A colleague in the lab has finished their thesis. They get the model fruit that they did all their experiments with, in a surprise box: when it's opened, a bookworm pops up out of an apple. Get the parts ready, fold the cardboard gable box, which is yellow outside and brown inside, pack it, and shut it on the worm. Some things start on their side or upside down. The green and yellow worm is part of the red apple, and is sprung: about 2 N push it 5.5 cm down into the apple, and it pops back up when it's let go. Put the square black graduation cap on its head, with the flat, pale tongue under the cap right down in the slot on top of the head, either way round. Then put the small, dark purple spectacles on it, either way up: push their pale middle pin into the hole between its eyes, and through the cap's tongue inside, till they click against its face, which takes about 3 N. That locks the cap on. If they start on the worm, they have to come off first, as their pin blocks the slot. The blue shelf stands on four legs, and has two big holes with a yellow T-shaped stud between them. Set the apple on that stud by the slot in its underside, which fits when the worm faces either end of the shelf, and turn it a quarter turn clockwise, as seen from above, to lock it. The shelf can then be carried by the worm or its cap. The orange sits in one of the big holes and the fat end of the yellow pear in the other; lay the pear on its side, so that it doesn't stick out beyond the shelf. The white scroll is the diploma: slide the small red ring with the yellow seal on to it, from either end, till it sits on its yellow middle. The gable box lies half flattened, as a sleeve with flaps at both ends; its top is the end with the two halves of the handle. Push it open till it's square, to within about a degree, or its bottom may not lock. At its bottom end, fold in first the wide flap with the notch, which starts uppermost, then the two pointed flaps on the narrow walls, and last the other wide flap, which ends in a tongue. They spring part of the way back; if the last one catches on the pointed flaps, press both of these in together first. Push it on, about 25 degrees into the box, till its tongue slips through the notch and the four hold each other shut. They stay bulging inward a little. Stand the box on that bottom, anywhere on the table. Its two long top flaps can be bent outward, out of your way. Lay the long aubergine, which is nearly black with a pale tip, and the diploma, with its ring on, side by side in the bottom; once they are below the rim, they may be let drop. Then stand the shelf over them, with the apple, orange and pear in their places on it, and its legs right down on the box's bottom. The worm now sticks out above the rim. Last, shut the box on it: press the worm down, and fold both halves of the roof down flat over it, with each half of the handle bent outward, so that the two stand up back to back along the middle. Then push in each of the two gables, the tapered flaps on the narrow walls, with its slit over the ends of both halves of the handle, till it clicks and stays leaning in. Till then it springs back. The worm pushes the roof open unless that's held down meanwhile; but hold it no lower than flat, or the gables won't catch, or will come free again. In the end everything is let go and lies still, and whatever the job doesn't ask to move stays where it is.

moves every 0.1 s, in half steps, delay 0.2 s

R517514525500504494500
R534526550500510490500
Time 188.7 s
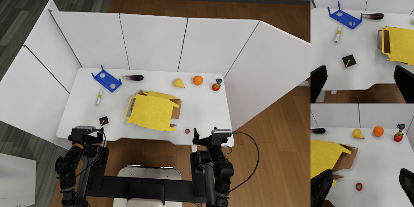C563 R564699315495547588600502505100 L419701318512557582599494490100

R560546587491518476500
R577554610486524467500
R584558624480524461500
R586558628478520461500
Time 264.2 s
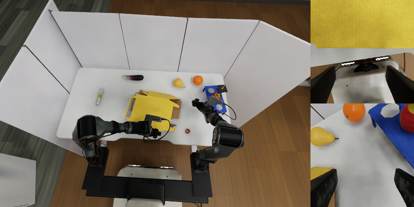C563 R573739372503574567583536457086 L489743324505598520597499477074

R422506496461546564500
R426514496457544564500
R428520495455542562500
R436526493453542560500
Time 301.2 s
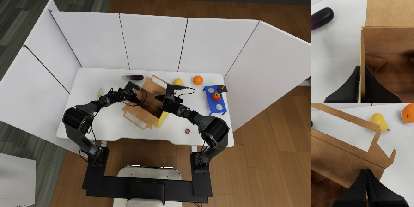C563 R524722377511577563599499483000 L468732386537578550580500440002

R491474559
R502466576
R518472581
R529502563500502502500
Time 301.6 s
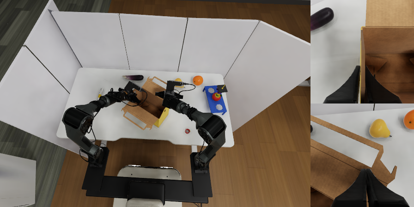C563 R523719386510575565599500485000 L468732386537578550580500440002

R528526547
R515544525
R505552514
R502538506
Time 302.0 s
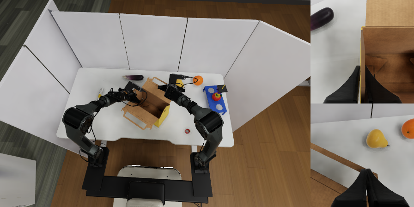C563 R528722393511576564599498484000 L468732386537578550580500440002

R500520504
R500504506
R500500506
R500500504
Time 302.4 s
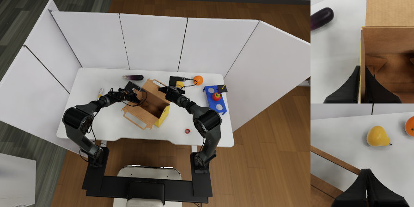C563 R528727394511576564599499485000 L468732386537578550580500440002

R498500504
R498502504
hold
hold
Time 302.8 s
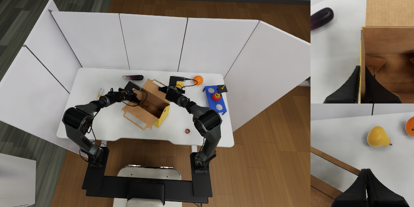C563 R528727394510576564599500484000 L468732386537578550580500440002

hold
hold
R500476500 L500500500500500500524
R500456500 L500500500500500500524
R530430493500498500514 L494476490502500498516
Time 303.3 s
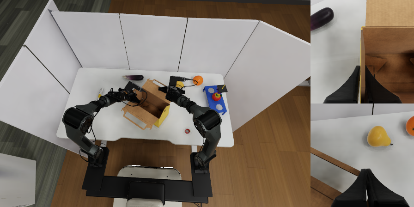C563 R528726394510576564599500485000 L468734386537579548580499440017

R559412485500498500508 L487446487
R607424475502496498516 L479410481506498498500
R637448467502492498511 L471386479506498498500
R650470463500490498519 L471356513512512509500
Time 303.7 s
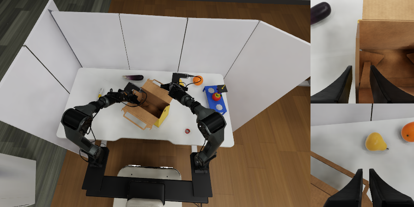C563 R535716394509575565599501486013 L467730382537580547580497440025

R643474465502486500513 L474332549519526517500
R625472470504486500516 L475342601523538525510
R613470473506486500510 L472366629525542529510
R603472477506486500514 L469422656524544533521
